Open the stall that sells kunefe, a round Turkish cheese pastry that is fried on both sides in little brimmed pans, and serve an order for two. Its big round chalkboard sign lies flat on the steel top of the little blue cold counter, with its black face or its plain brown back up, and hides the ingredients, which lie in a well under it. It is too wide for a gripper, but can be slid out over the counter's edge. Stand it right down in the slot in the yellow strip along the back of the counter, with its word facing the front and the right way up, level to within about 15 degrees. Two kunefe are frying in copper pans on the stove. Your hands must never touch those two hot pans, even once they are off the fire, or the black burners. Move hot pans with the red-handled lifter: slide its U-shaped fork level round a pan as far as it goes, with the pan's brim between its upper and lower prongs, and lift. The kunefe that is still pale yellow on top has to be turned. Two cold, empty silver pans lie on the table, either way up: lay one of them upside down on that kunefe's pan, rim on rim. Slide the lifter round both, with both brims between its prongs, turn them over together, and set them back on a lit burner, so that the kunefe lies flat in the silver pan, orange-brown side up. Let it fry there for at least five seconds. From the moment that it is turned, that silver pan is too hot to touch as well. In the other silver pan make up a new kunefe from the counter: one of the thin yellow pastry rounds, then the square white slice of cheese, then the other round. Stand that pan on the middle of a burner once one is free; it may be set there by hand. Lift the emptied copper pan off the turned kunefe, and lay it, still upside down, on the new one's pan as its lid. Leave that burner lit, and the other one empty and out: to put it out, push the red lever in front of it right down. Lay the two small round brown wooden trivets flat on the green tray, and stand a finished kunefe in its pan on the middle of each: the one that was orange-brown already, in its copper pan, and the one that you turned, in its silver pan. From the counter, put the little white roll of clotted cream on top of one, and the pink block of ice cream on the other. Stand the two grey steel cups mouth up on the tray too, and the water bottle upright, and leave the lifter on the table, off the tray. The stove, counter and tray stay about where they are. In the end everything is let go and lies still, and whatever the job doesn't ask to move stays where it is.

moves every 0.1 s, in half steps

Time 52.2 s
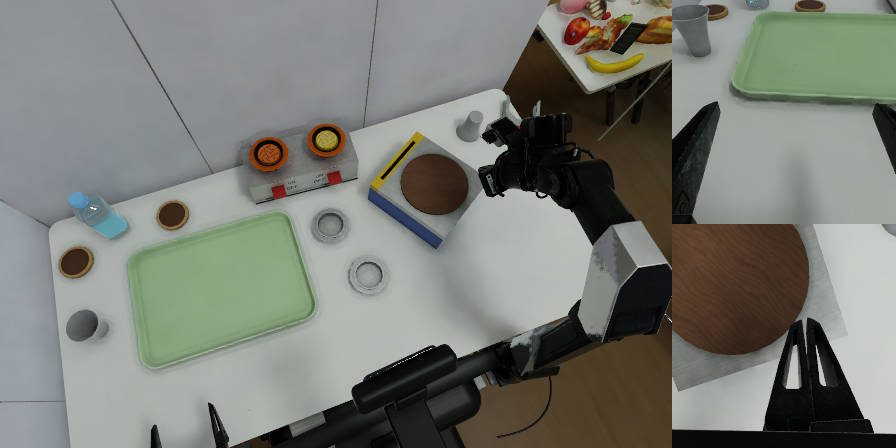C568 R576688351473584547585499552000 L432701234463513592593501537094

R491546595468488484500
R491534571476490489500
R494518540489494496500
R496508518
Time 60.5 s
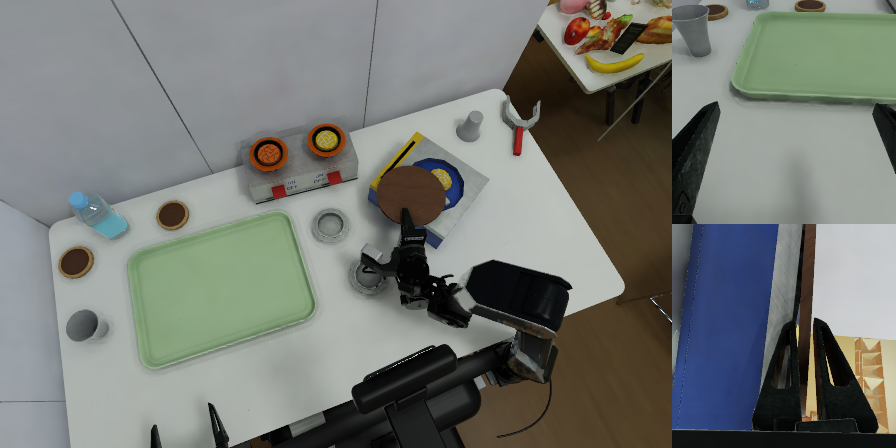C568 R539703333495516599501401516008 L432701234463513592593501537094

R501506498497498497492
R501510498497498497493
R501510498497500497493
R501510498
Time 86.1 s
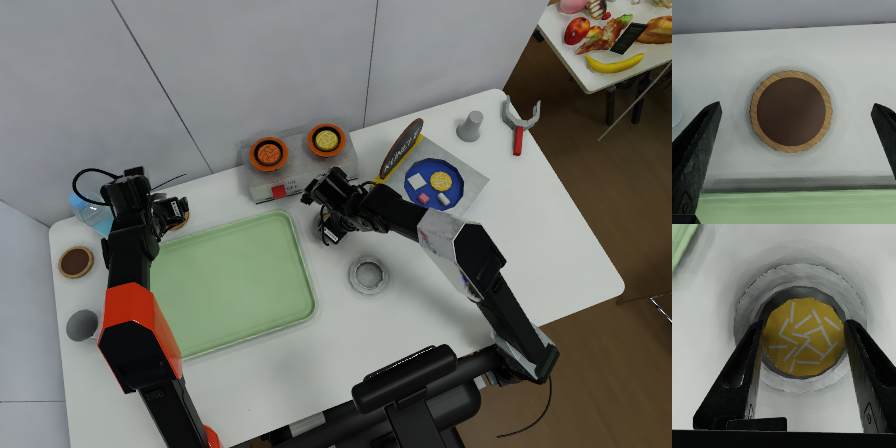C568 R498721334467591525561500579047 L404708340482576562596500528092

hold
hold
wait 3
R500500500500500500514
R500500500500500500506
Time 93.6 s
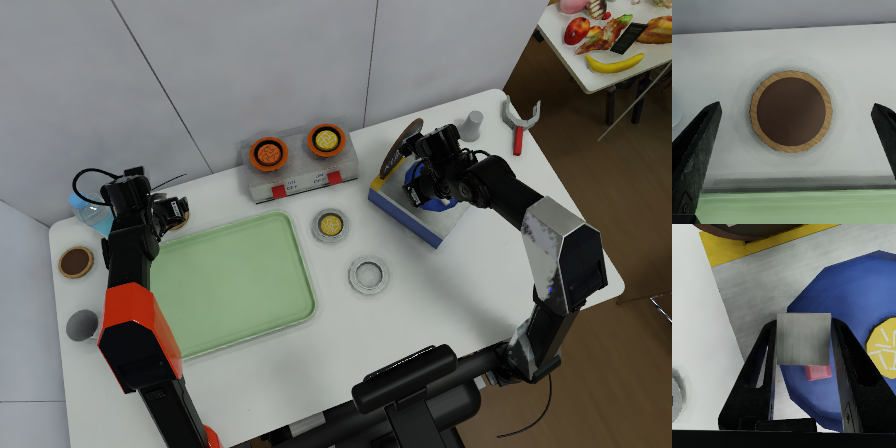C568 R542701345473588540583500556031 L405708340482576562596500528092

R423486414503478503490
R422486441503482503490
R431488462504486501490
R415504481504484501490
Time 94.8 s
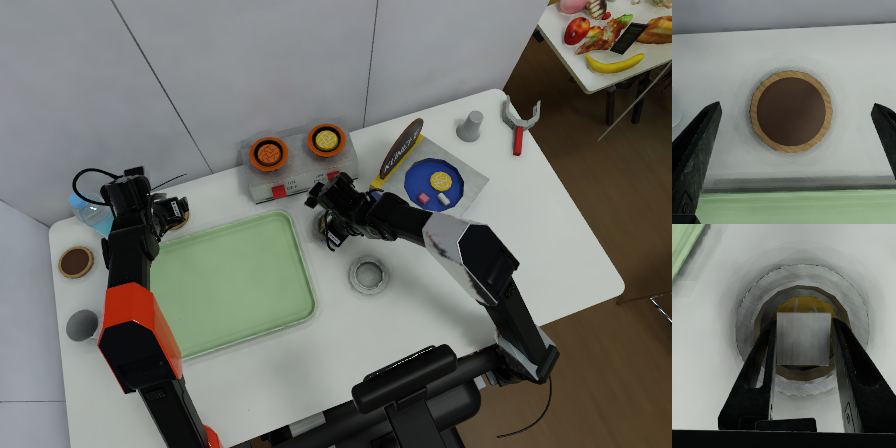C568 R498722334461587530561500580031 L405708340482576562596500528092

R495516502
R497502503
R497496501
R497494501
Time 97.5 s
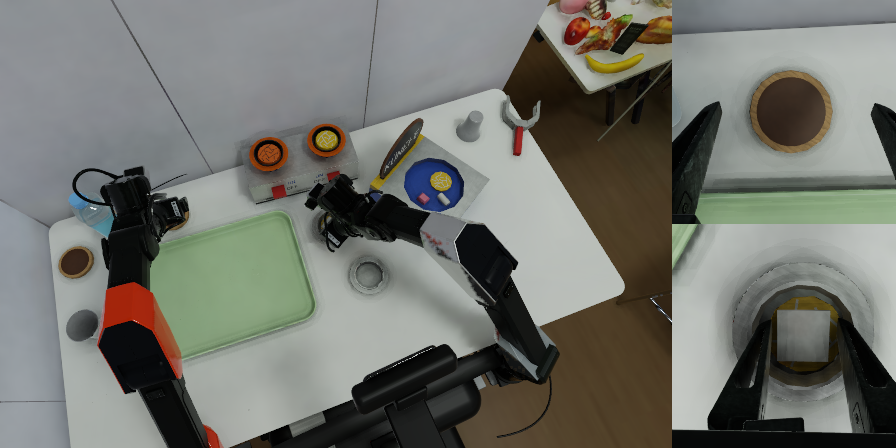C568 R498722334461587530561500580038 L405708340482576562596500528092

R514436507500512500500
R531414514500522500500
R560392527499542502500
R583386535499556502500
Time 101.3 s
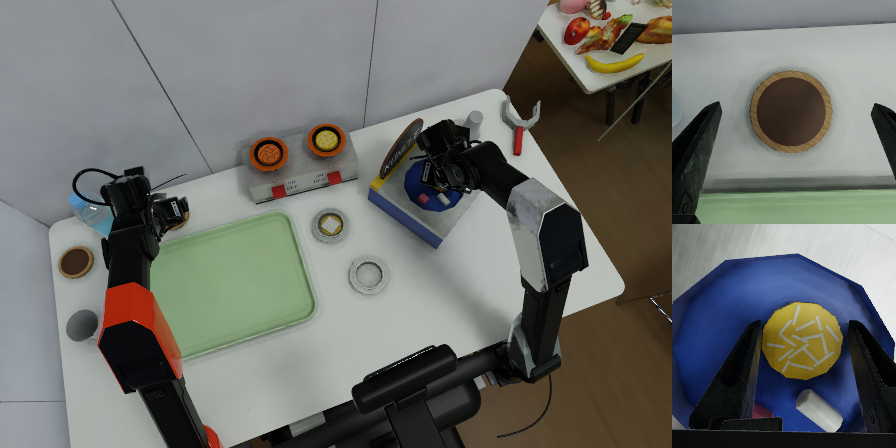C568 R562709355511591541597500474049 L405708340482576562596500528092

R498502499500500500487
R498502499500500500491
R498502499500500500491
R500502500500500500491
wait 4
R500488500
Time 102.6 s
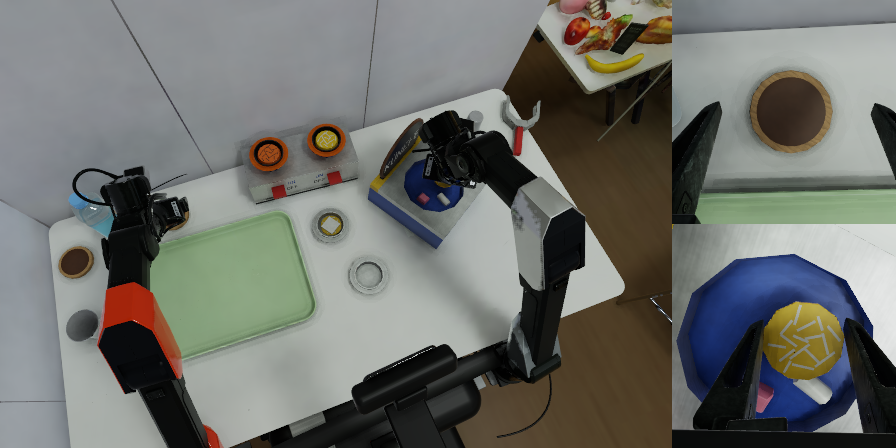C568 R561701355511591540597500475047 L405708340482576562596500528092

R454470492504478501490
R414492472502458501490
R388494463502446501490
R367492457502438501490
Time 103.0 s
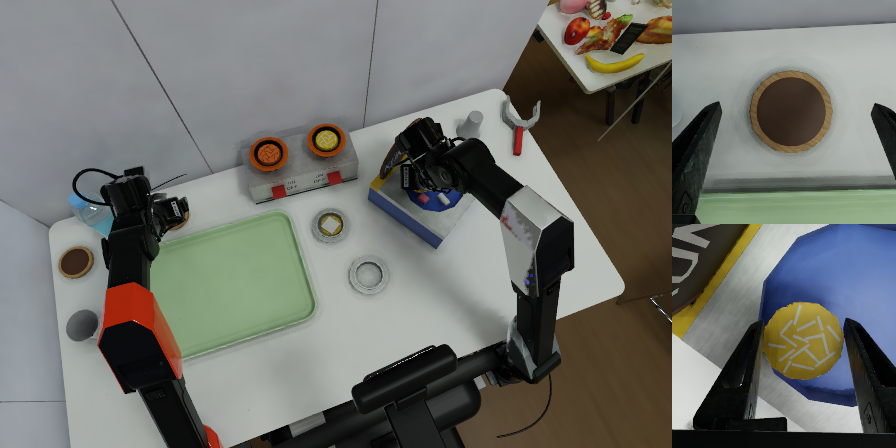C568 R544700349498591541600500505047 L405708340482576562596500528092

R365494456502436501490
R366504459502436501490
R370512458502436501490
R378538461502436501490
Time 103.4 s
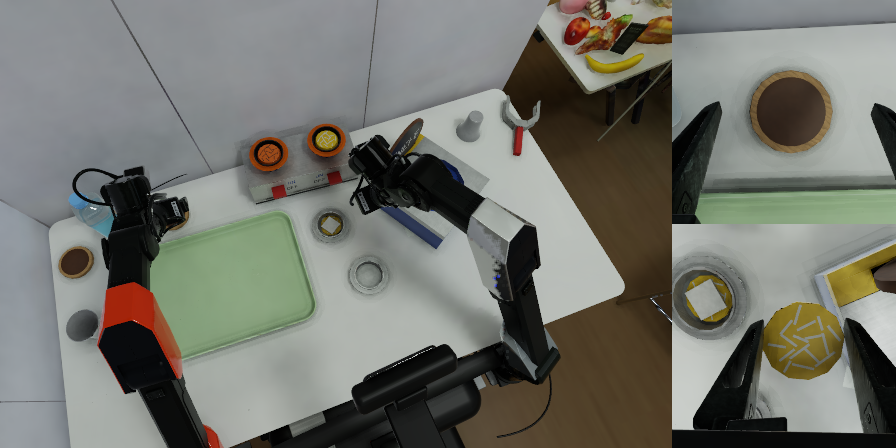C568 R518702341479591536587500549047 L405708340482576562596500528092

R384558463502436501490
R403568468502444501490
R419570472500452500490
R452560484500472500490
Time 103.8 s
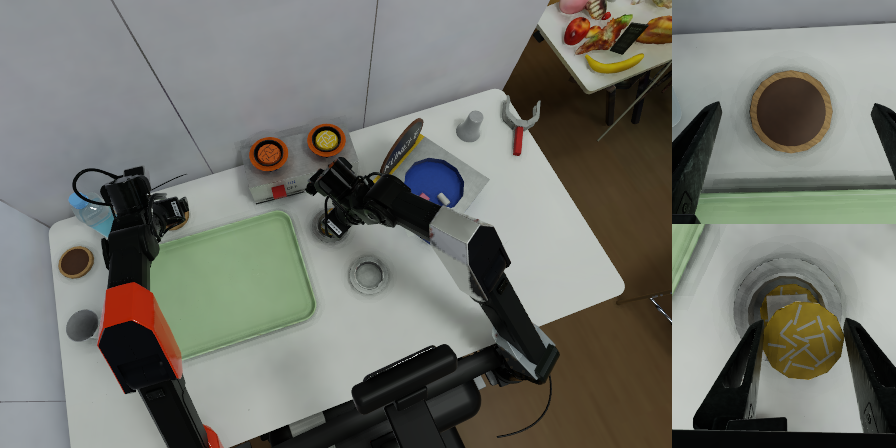C568 R499714335467591526564501577047 L405708340482576562596500528092

R477552494500488500490
R494534498
R500518500
hold
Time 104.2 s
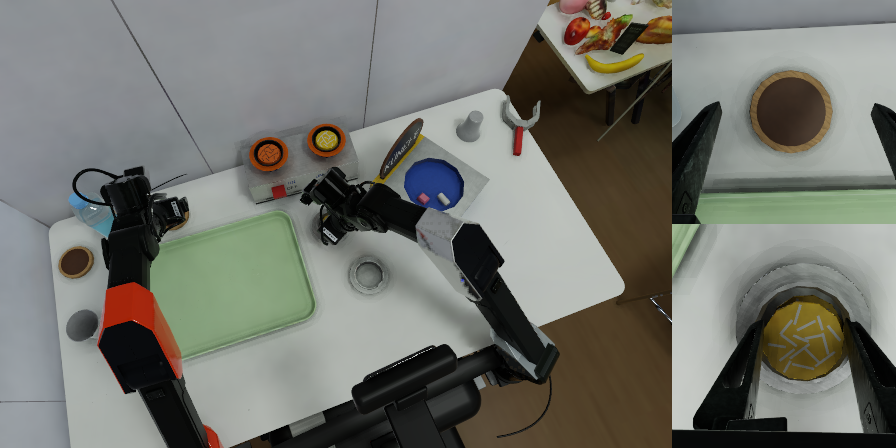C568 R498722334467591524561501579047 L405708340482576562596500528092

R499496502
R499490504
R499490504
R499490504
R499490504
R499492502
R499494502
R500494500
R500494500
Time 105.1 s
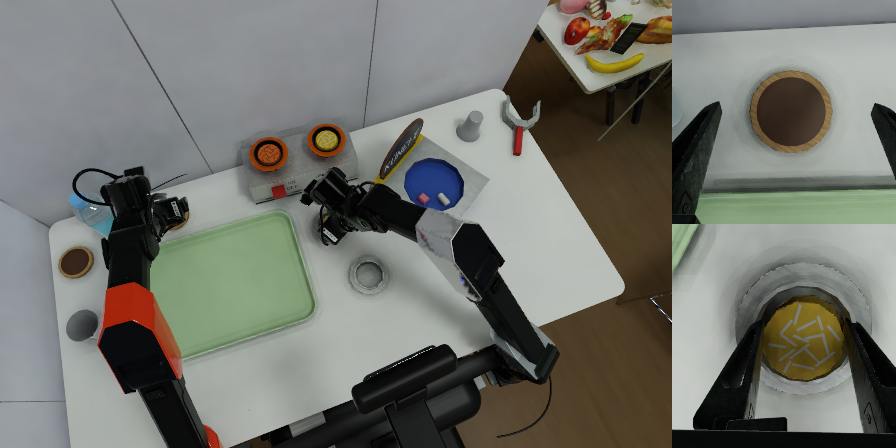C568 R498722334466591524561501579047 L405708340482576562596500528092

hold
hold
hold
hold
R500500500500500500514
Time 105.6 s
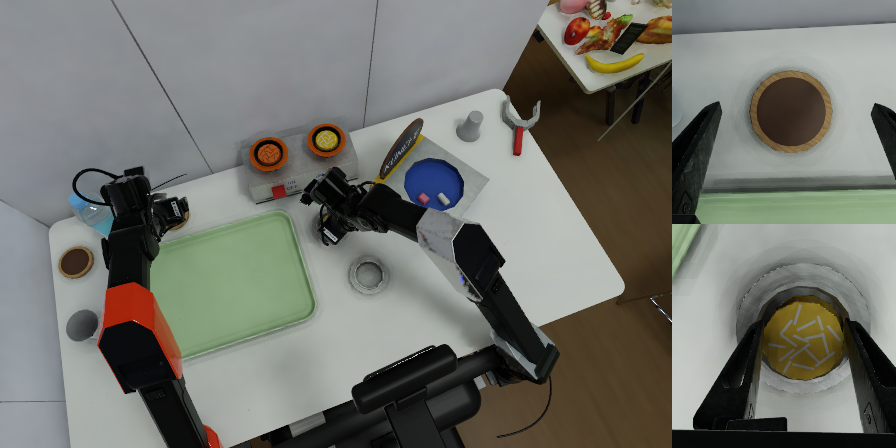C568 R498721334466591525561501579048 L405708340482576562596500528092

R500500500500500500507
hold
hold
hold
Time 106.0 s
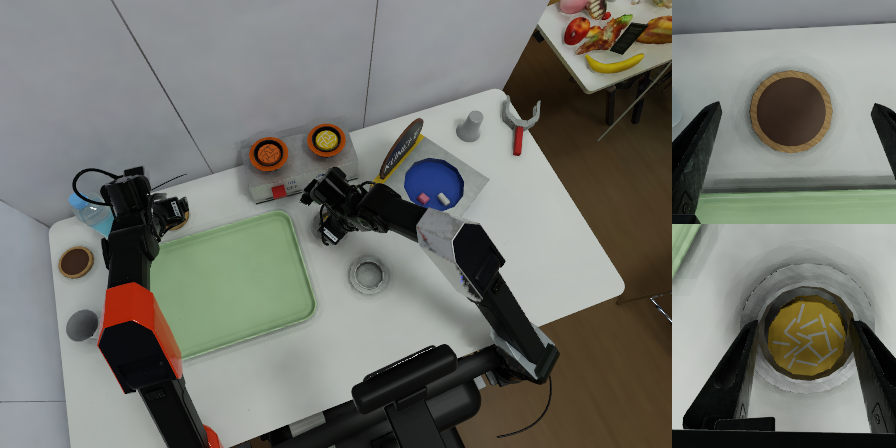C568 R498721334466591525561501579054 L405708340482576562596500528092

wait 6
L499510502
L499520504
L498542506
L497560508
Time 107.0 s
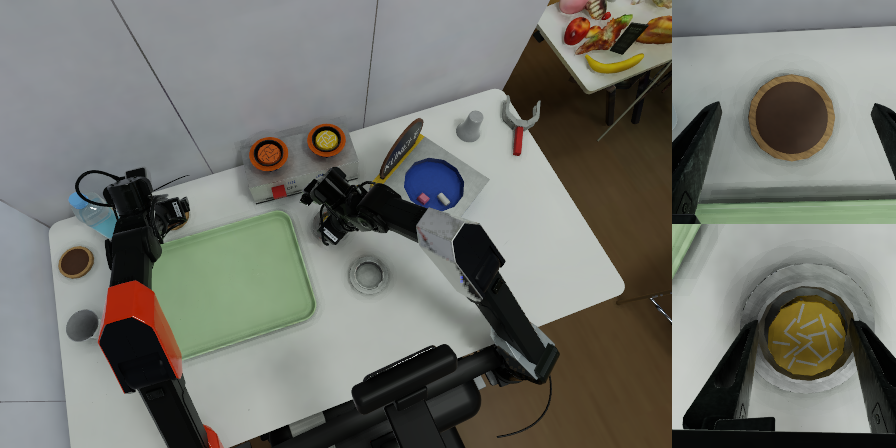C568 R498721334466591525561501579054 L404712341481575563596500528092

L497572508
L497572508
L500552506
L501538503
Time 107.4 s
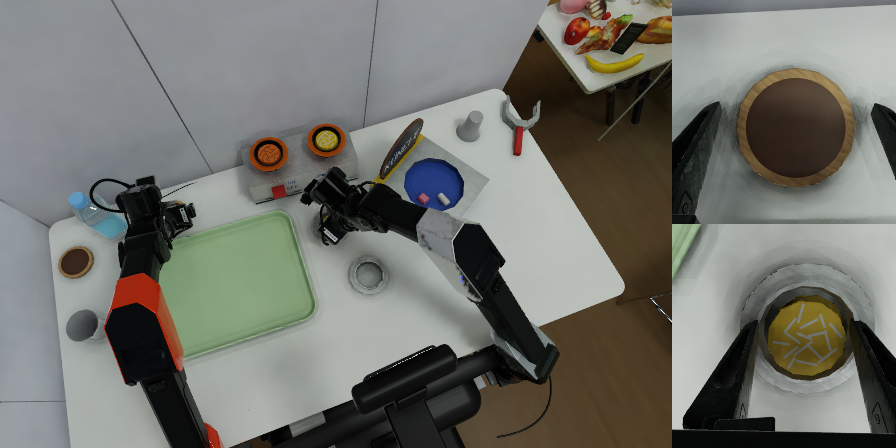C568 R498721334466591525561501579054 L404723343482576562596500528092

L501518503
L499508502
hold
hold
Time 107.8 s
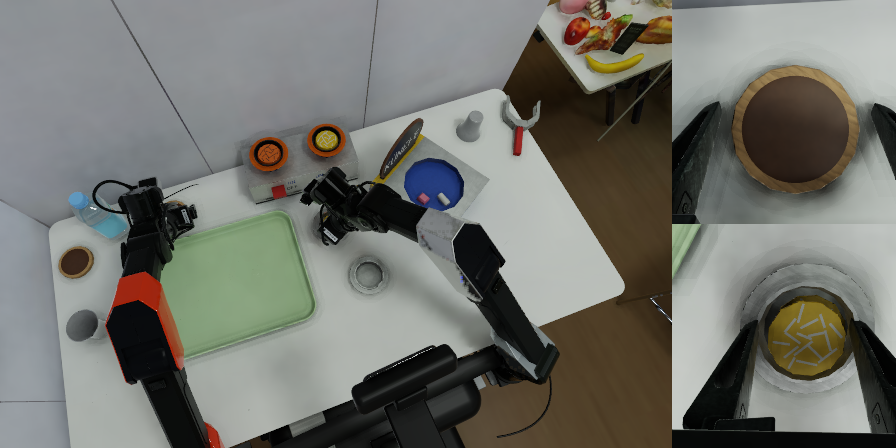C568 R498721334466591525561501579054 L404724343482576562596500528092

hold
hold
L500502500500500500460
L500500500500500500460
L500498500500500500460
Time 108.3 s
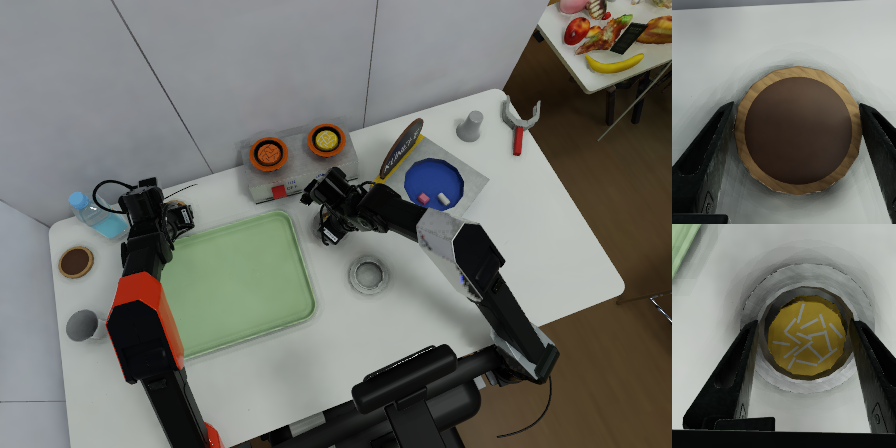C568 R498721334466591525561501579054 L404724343482576562596500528075

L500500500500500500460
L501500498500500500460
L501500498500500500460
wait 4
R500486500 L500488500
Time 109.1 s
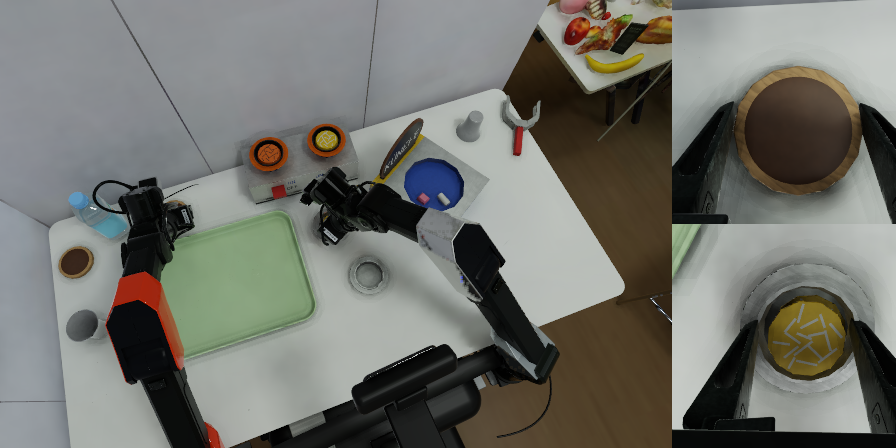C568 R498721334466591524561501579054 L404724343482576562596500528074

R500472500 L500474500
R520448497503504503500 L520454492498504499490
R539434493507506505500 L538438490502508501490
R584424486515514512500 L583432482504518500490
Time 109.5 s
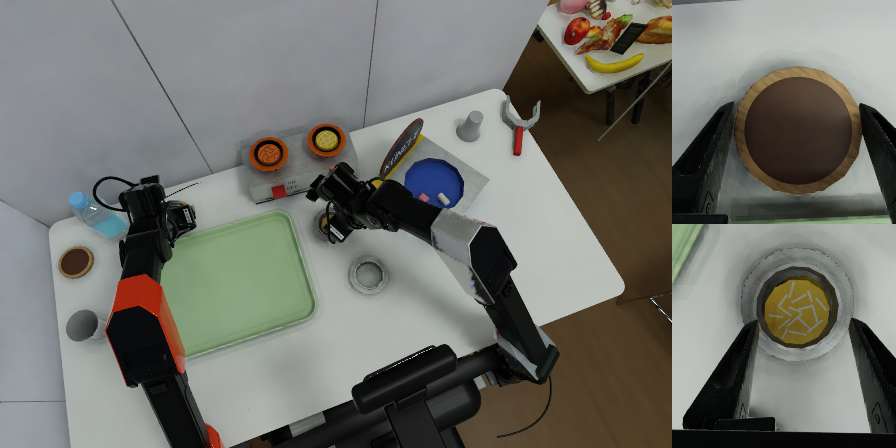C568 R503712333465589528563500578054 L409719341484578561597500525074

R616426481521520518500 L617440471506526502490
R647432471520524520500 L643462459504532501490
R655434468522526521500 L649474455504532501490
R657436467522526521500 L646492452502532501490
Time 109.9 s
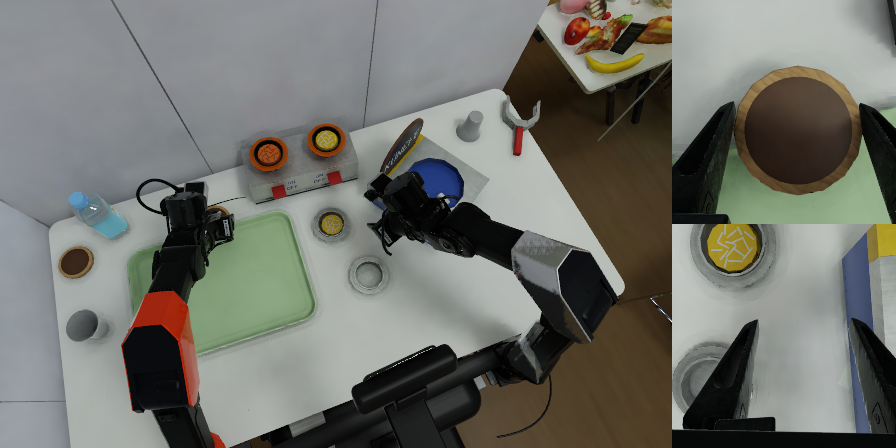C568 R528700329460580546574498567054 L436714334497577563600500505074

R649440466522524521500 L645504454502532501490
R639450470521524518500 L624516459502528501490
R628456471519522518500 L607522465502524501490
R593470479514514514500 L563530479502514501490
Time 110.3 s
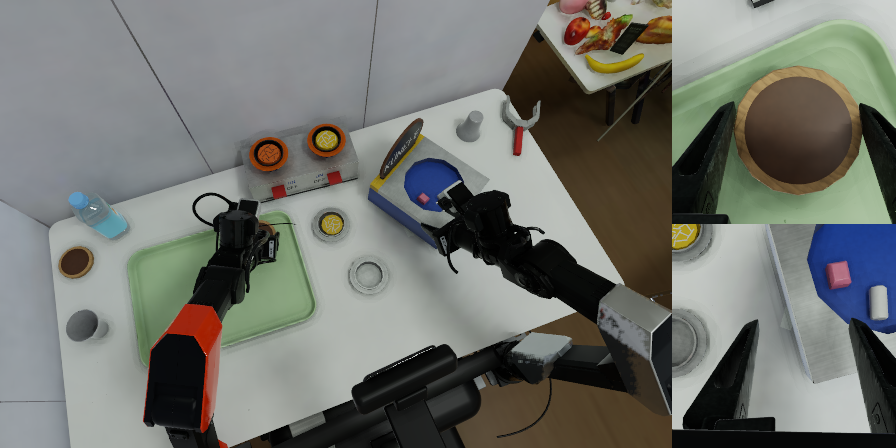C568 R553691324460568561584500555054 L459718326508577563599500487074

R562480487511510510500 L529538490
R528494493505506504500 L507532498
R510500495 L502526501
L499514502
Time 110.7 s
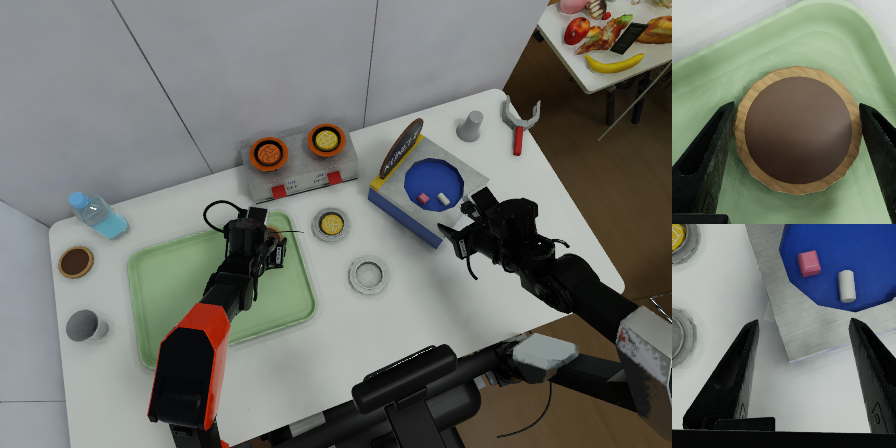C568 R559690323460565565585501552054 L461723325509576564599501485074

L499506502
hold
hold
hold
L499498502500500500514
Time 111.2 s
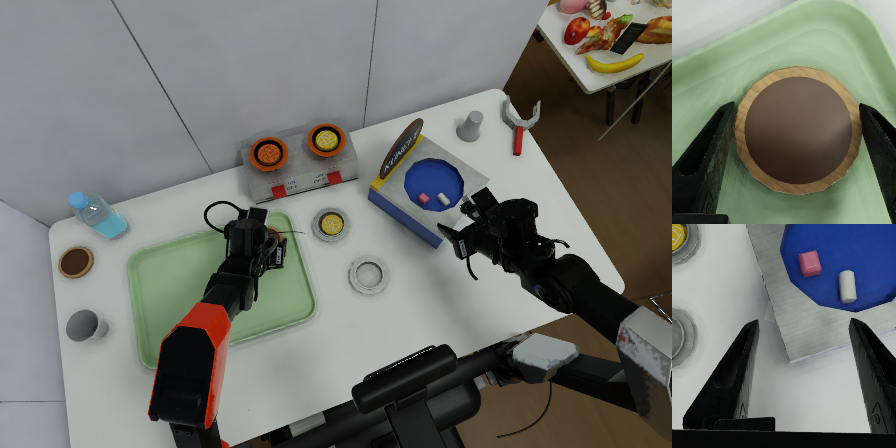C568 R559690323460565565585500552054 L461723326509576564599501485075

L499500502500500500512
L500500500500500500510
hold
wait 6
L499486497500500500508
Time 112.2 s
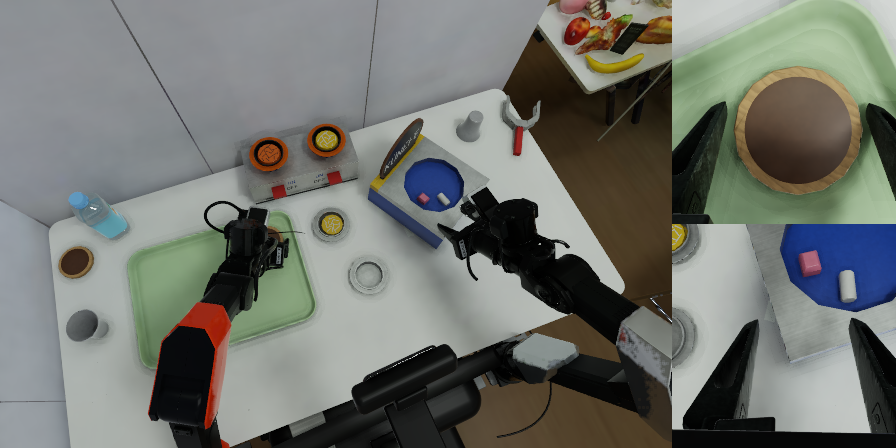C568 R559690323460565565585500552054 L461723325509577564599501485086

L500470496500500500508
L492442488502498501505
L484416486504494500500
L455422473505482498500
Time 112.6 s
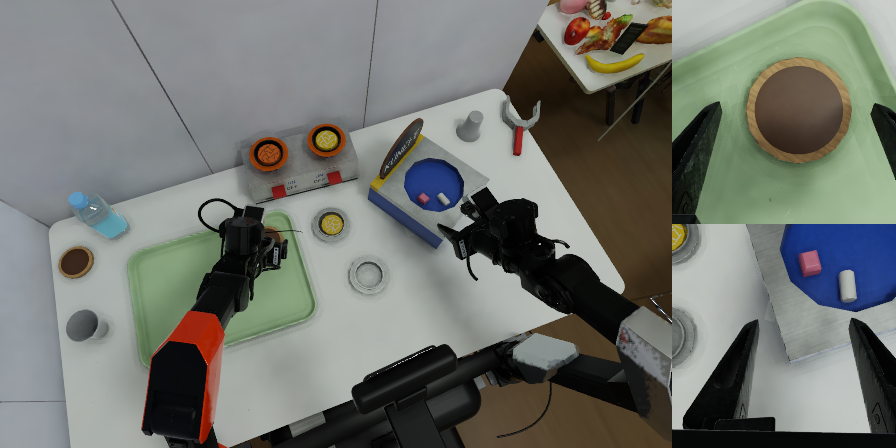C568 R559690323460565565585500552054 L459715323507577563599501488092

L424438463504472500500
L392456447502462501500
L380464438503456499500
L368468442503452499500
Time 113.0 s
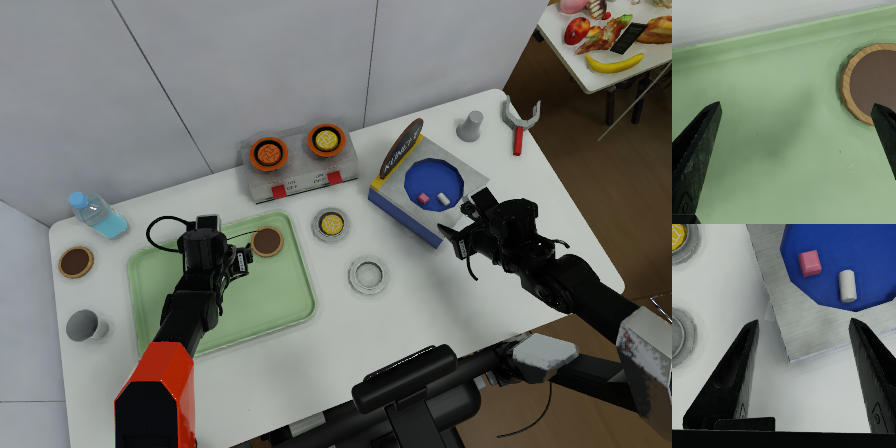C568 R559690323460565565585500552054 L438708313490577563599500515092

L364472452502454501500
L361480466502454501500
L362488475500454500500
L361494485500454500500
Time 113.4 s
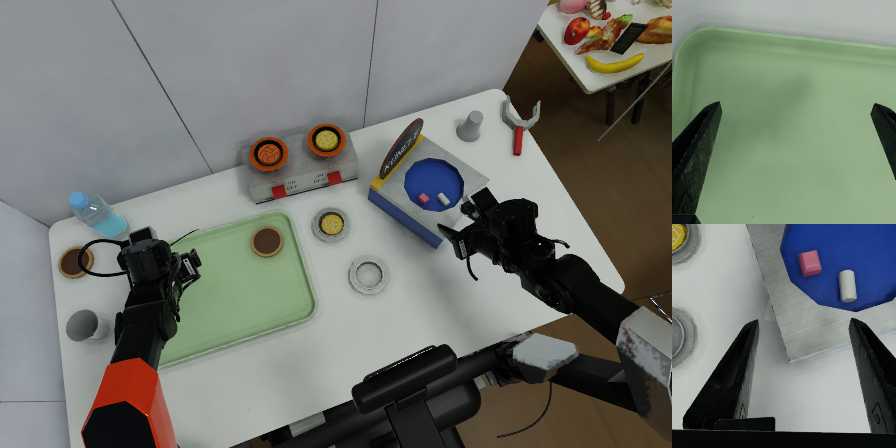C568 R559690323460565565585500552054 L412704307471576558590500545092

L357498494500454500500
L354506501498454499500
L354508510498452499500
L356508521498452499500
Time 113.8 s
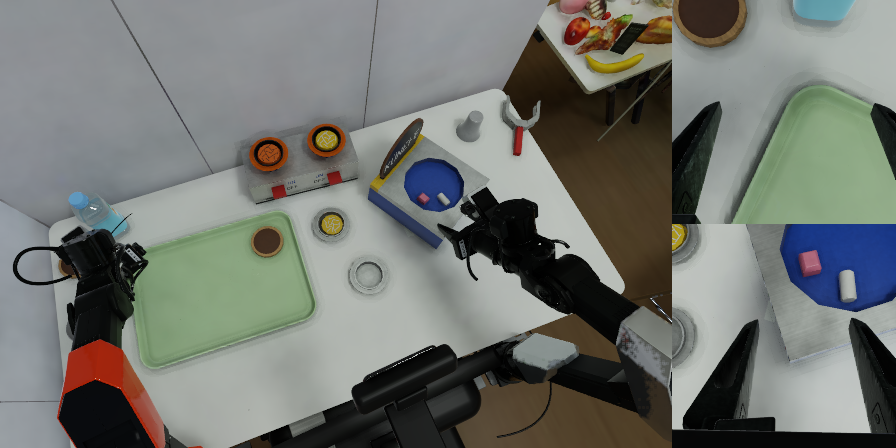C568 R559690323460565565585500552054 L384703307454576546570500571092

L357510528499454497500
L369512530499460497500
L379516528498464499500
L415528522498476499500
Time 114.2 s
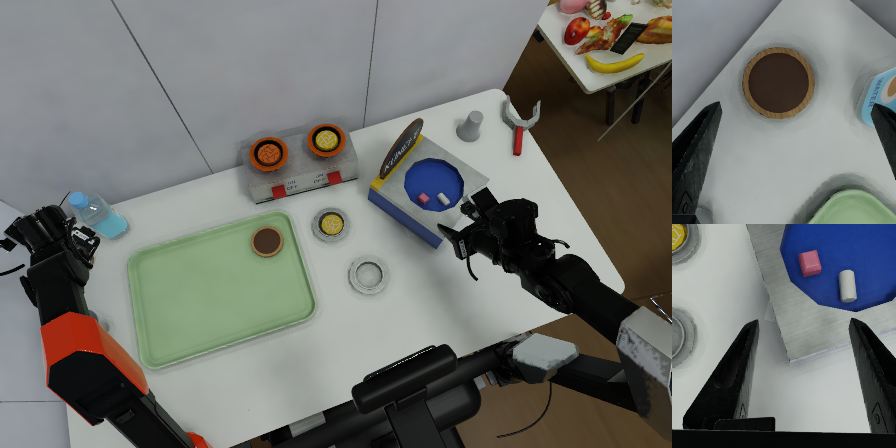C568 R559690323460565565585500552054 L360702312443576533550499587092

L445540516498484499500
L474538507496492499500
L490528505
L497512501
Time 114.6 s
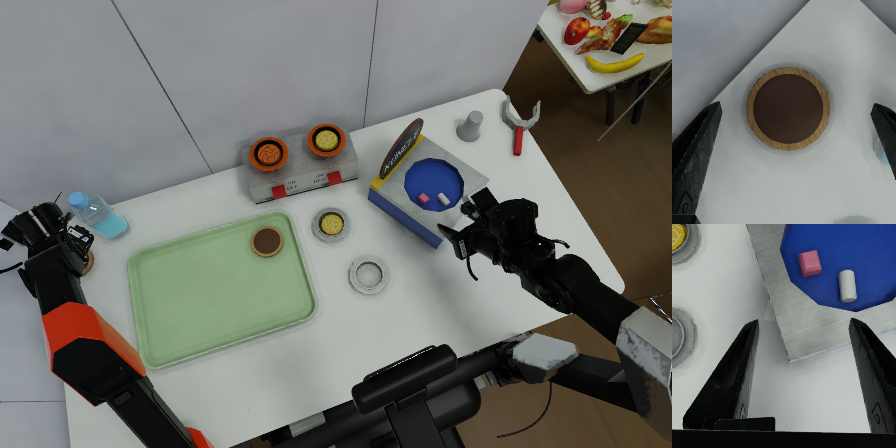C568 R559690323460565565585500552054 L355709313443577528545501589092

hold
hold
hold
L498508499
L497518501
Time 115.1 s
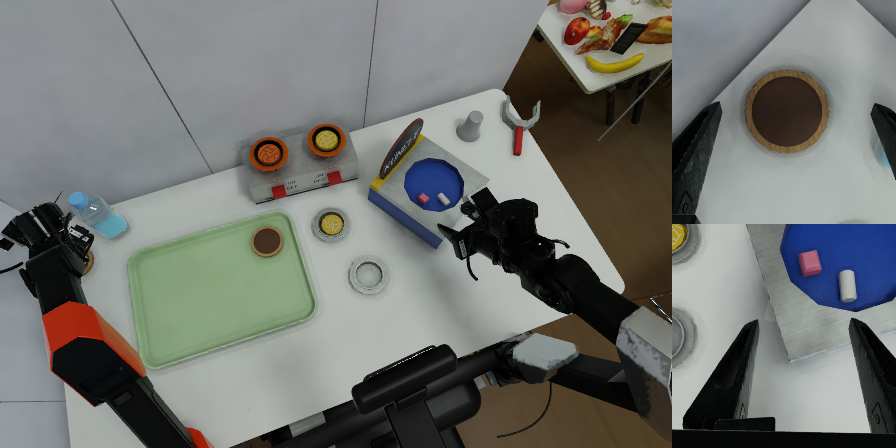C568 R559690323460565565585500552054 L355710313442577529545501589092

L496540500
L492556504
L491564501
L491562501
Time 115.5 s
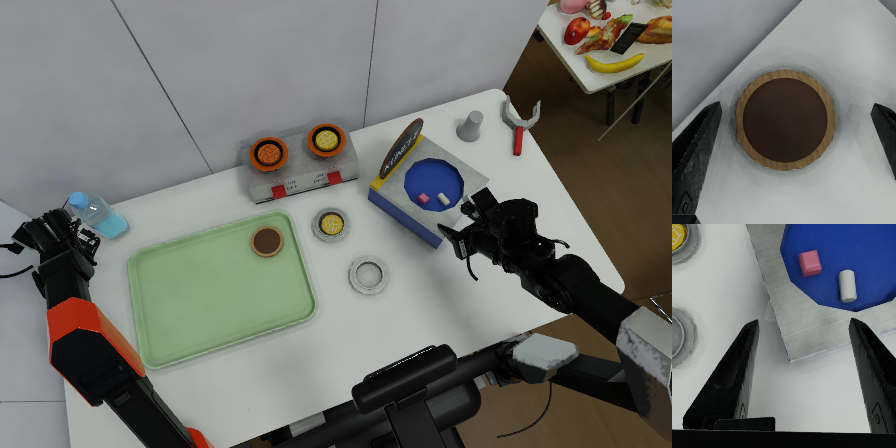C568 R559690323460565565585500552054 L353718314442576529545500589092

L494552500
L496540499
L496520499
L498508499
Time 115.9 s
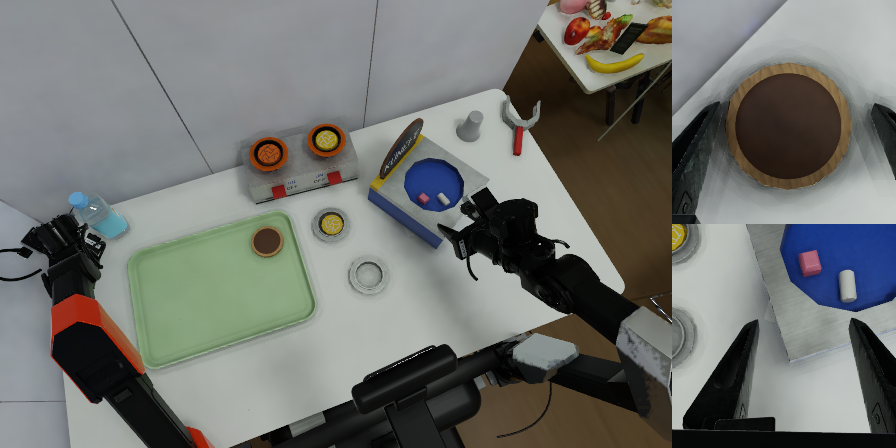C568 R559690323460565565585500552054 L353724314442576529544500590092

hold
hold
hold
L500504500501500498460
L498502499501500498460
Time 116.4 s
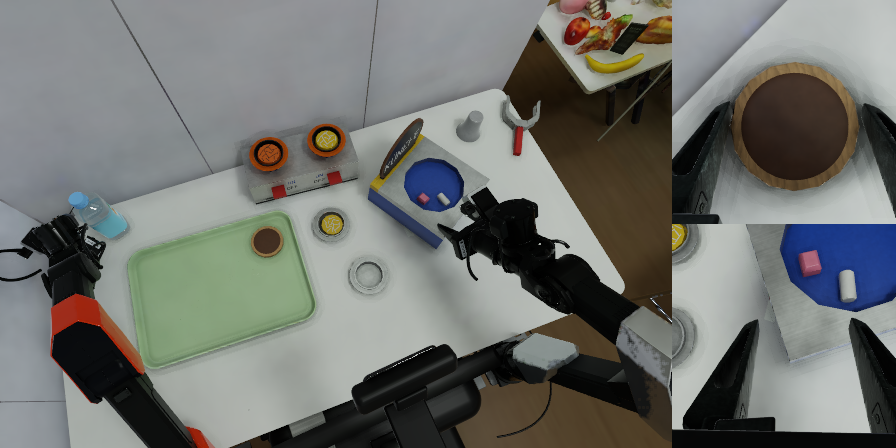C568 R559690323460565565585500552054 L353724314442576529545500590077

L498502499500500500460
L499502497500500500460
L501502498500500500460
L500500500500500500460
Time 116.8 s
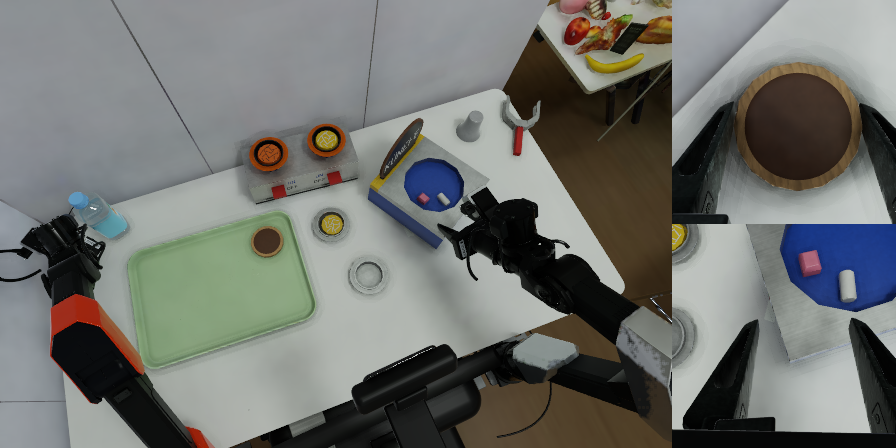C568 R559690323460565565585500552054 L352724314442576529545500590074

hold
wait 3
L500488500
L500474500
L515456499500506500490
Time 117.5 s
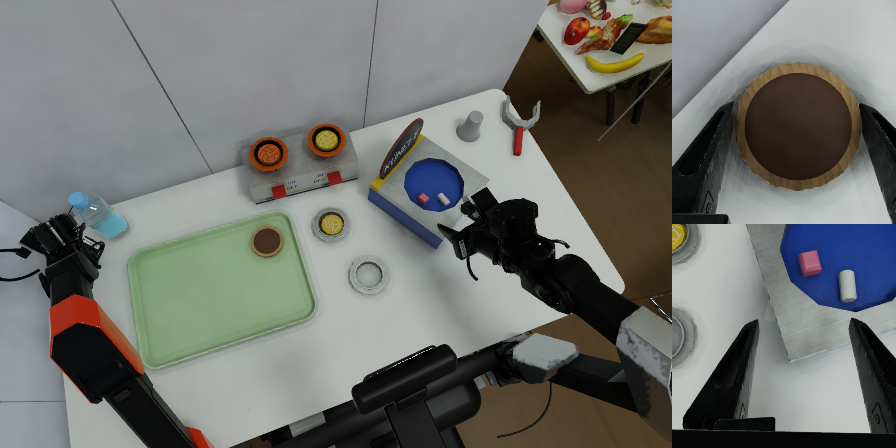C568 R559690323460565565585500552054 L353723314443577528545501589074

L530442498502512501490
L560446494504520501490
L583452495504528501490
L616460487504538501490
